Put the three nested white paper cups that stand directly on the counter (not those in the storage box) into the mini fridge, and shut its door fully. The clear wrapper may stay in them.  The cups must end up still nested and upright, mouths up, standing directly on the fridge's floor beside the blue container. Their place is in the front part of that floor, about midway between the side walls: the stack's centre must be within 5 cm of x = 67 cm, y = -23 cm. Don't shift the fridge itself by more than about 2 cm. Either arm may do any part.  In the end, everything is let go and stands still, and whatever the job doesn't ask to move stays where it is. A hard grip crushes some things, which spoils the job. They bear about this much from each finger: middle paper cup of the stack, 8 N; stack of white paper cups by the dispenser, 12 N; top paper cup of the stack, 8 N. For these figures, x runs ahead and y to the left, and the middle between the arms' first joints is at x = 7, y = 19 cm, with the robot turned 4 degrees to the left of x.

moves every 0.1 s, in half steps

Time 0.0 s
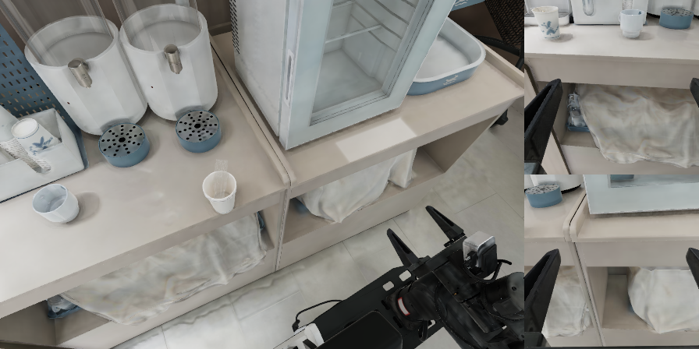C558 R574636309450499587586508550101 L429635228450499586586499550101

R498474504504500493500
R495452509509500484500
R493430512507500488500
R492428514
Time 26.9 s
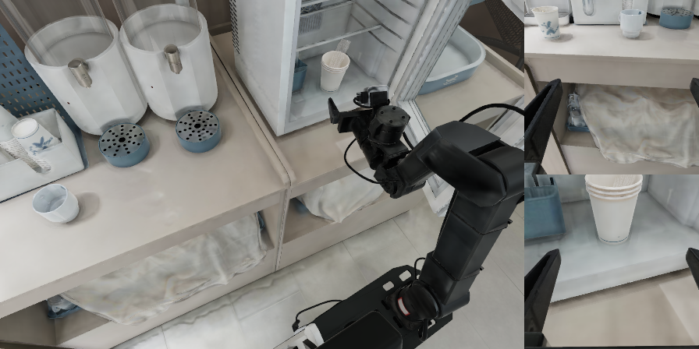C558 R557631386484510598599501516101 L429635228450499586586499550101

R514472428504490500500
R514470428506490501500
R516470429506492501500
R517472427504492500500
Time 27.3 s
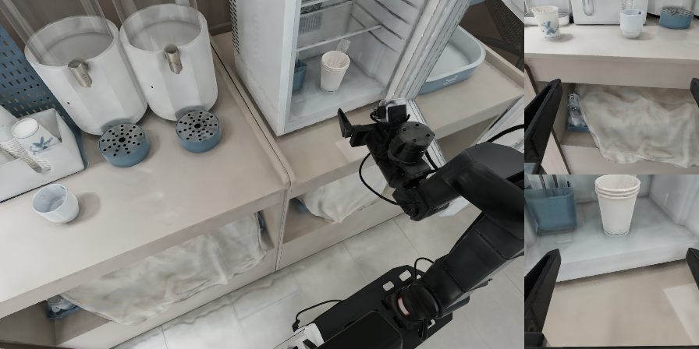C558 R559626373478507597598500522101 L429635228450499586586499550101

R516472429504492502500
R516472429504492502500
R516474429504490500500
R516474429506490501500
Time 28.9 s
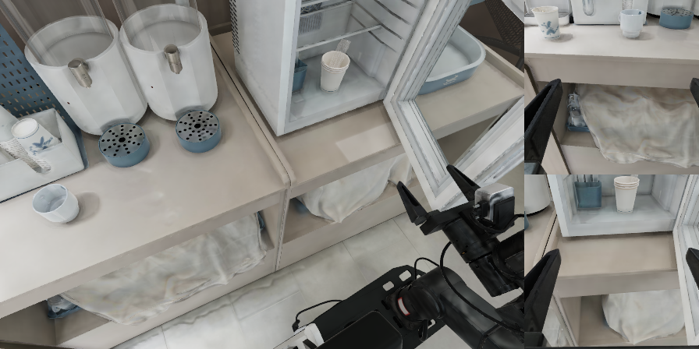C558 R576616320465501594594501535101 L429635228450499586586499550101

R542494445504514500500
R552494463502528501500
R551496482502534501500
R554496498502542501500
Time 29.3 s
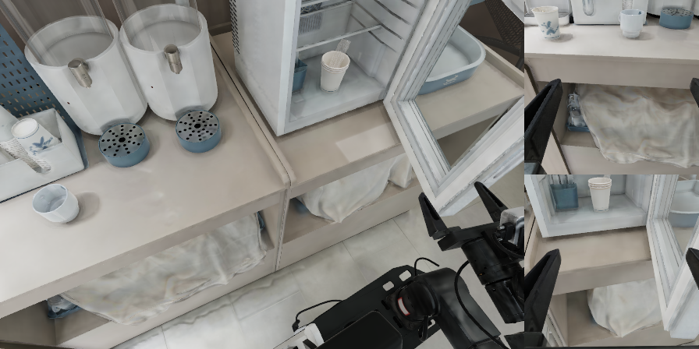C558 R585615314482500598598501518101 L429635228450499586586499550101

R554500505500546500500
R553502507500544500500
R550500505500542500500
R543502505498534499500
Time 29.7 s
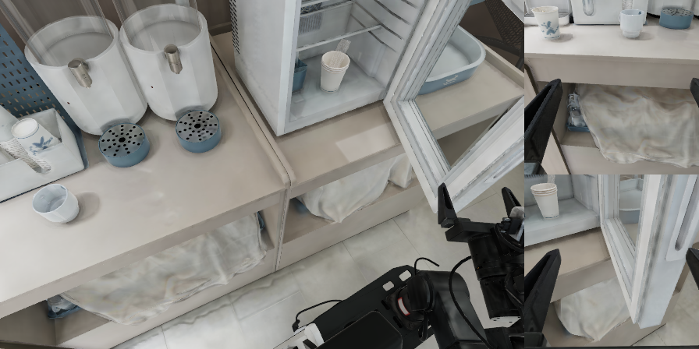C558 R595614315511499599599501489101 L429635228450499586586499550101

R537502504498530499500
R528504504500522500500
R527504501500520500500
R520504502500514500500
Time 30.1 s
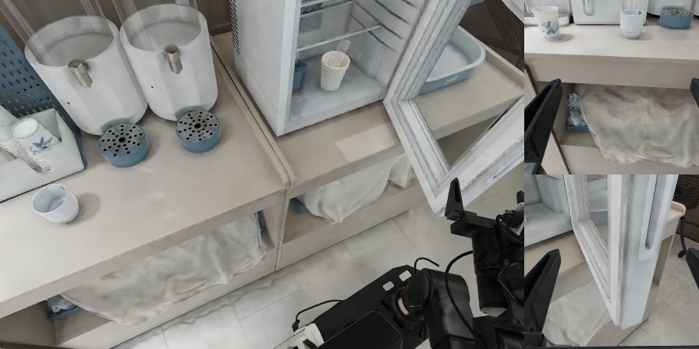C558 R600614315525499597597501475101 L429635228450499586586499550101

R517502502500512500500
R517502502497512501500
R517502502497512501500
R517502502500512500500
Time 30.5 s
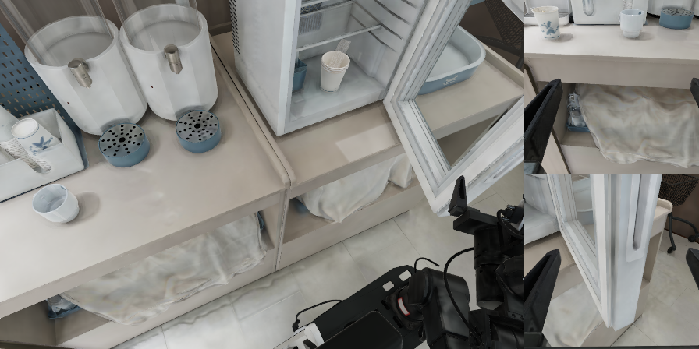C558 R604614316532499595595500468101 L429635228450499586586499550101

R511500501500508500500
R503504499
hold
hold
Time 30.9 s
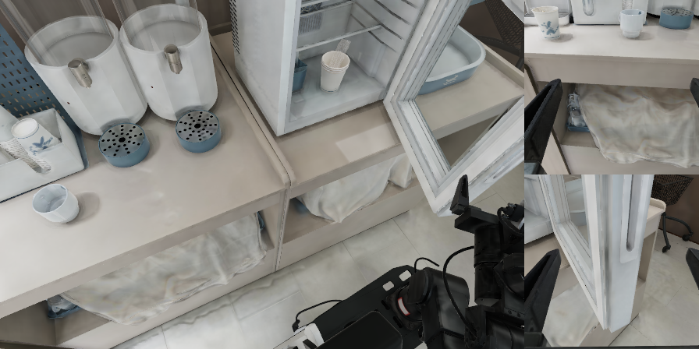C558 R605615316535500594594500465101 L429635228450499586586499550101

hold
hold
hold
hold
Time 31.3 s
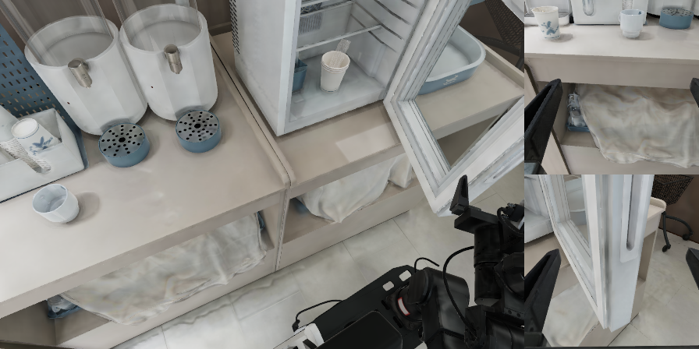C558 R605615316535500594594500465101 L429635228450499586586499550101

R509500530
R516500559500498500500
R523508574
R515512572496496503500
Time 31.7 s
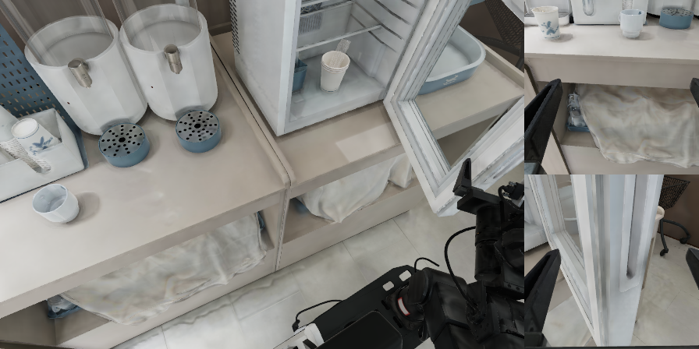C558 R608613326535498594594500465101 L429635228450499586586499550101

R501508573497490501500
R487510552497488501500
R461508538497476501500
R440502513500468500500
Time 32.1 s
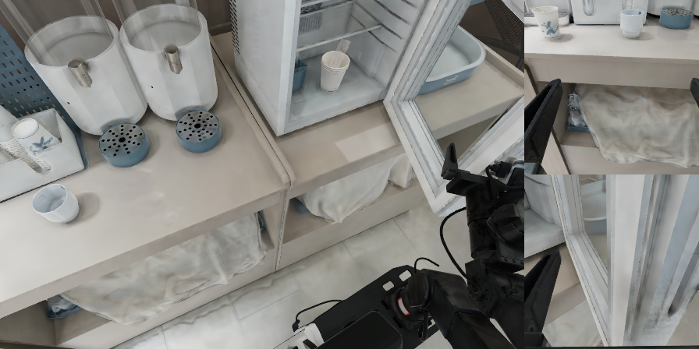C558 R604615335524500597597500476101 L429635228450499586586499550101

R432500495500466500500
R420502483500458500500
R420498479502458501500
R420498479502458501500
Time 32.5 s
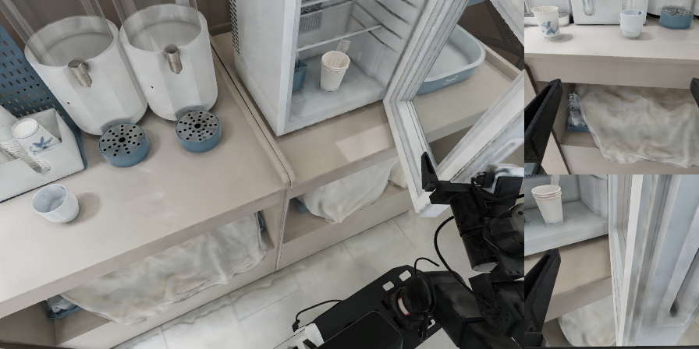C558 R590615332500500600600500500101 L429635228450499586586499550101

R418498480502454501500
R416498483500452500500
R418498487500456500500
R419498494500460500500
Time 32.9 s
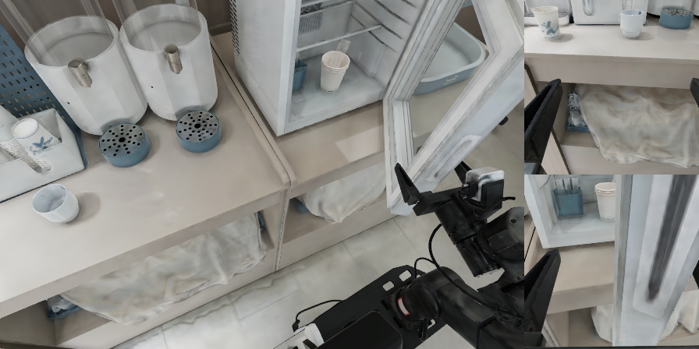C558 R575615330472500596596500528101 L429635228450499586586499550101

R416500499500460500500
R418500508500466500500
R420502513500472500500
R420504520500480500500
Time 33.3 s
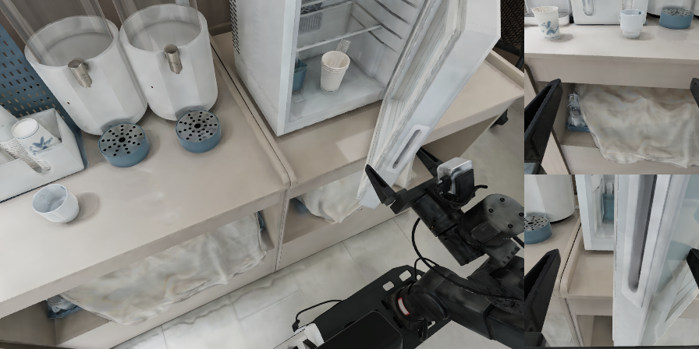C558 R560614331453498588588500547101 L429635228450499586586499550101

R422506526498484499500
R424508527498484499500
R428506531498490499500
R430506537498494499500
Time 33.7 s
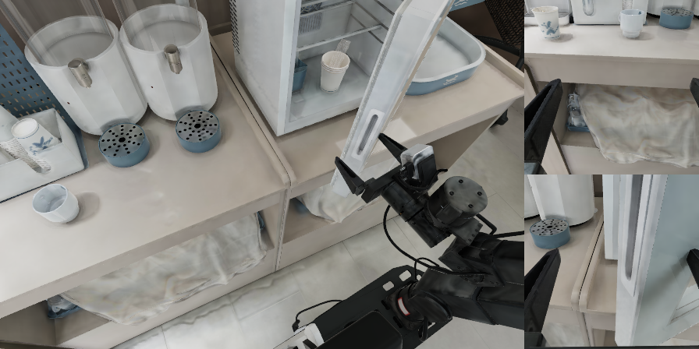C558 R547614337446498584584500554101 L429635228450499586586499550101

R431506538
R436504542
R437502548
R439502549500502500500
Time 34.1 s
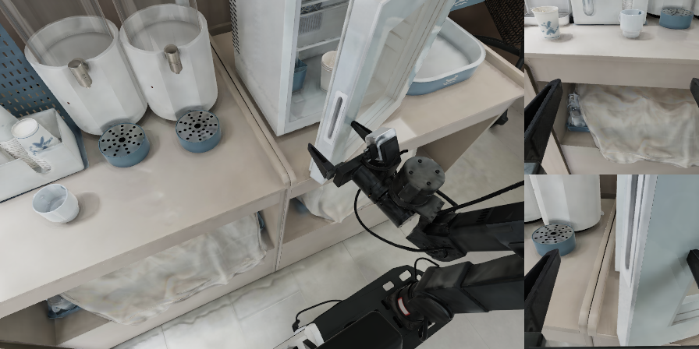C558 R535615346446499584584500554101 L429635228450499586586499550101

R442502552500504500500
R443500553500506500500
R444500556
R448500558500506500500
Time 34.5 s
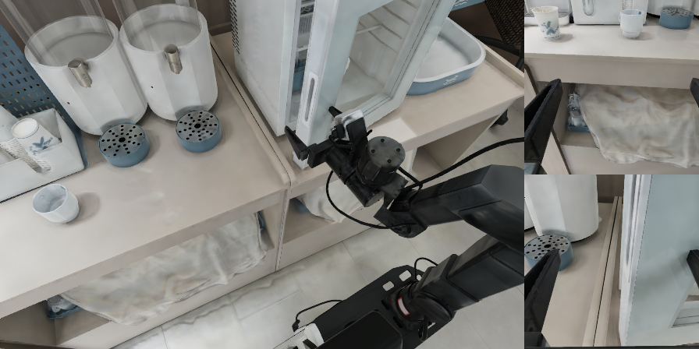C558 R525615356449499586586500551101 L429635228450499586586499550101

R450500562500508500500
R455500557500508500500
R466500545
R476500535500504500500
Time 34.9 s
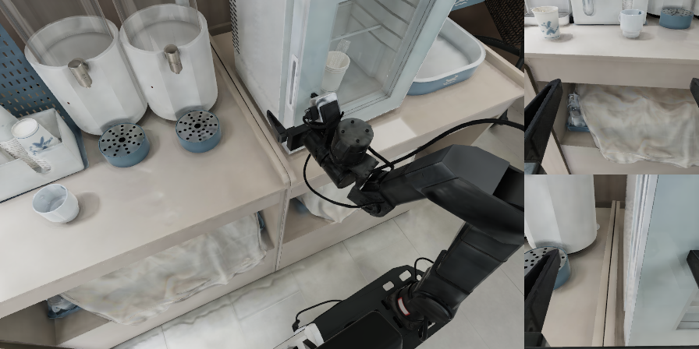C558 R517614366452499588588500548101 L429635228450499586586499550101

R486500526
R488502521500504500500
R496502511
R497502505
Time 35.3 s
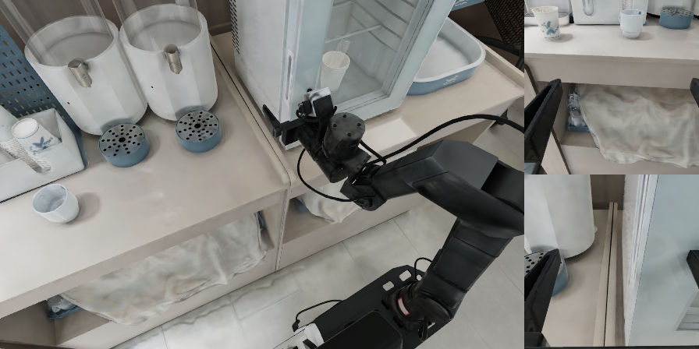C558 R515614368454499589589500546101 L429635228450499586586499550101

R508500489
R516498470
R521492457
R520482456
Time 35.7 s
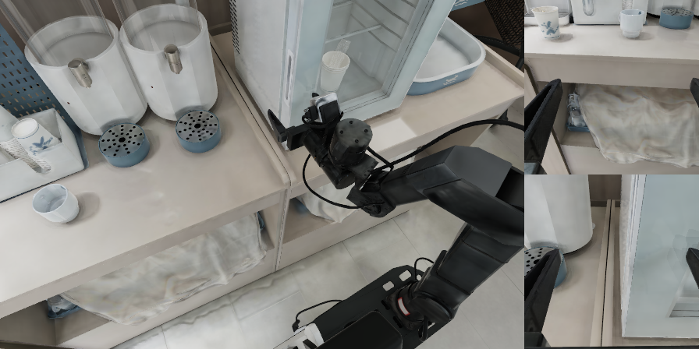C558 R518614364454500589589500546101 L429635228450499586586499550101

R516484463
R514490471
R505496482
R507482483
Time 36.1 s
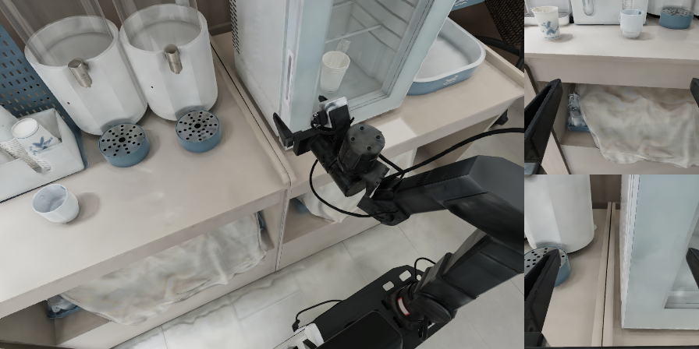C558 R521612360454500589589500546101 L429635228450499586586499550101

R510470478
R508470482
R501482489
R499500497
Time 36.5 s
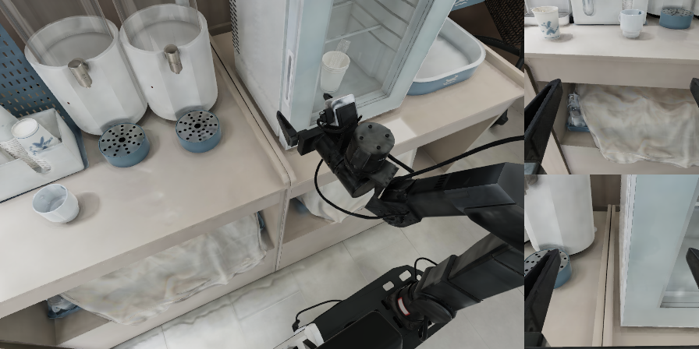C558 R522607357454499589589500546101 L429635228450499586586499550101

hold
hold
hold
hold
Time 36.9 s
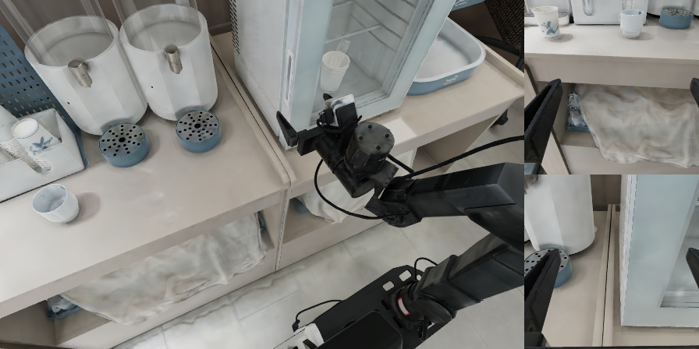C558 R522607357454499589589500546101 L429635228450499586586499550101

hold
hold
hold
hold
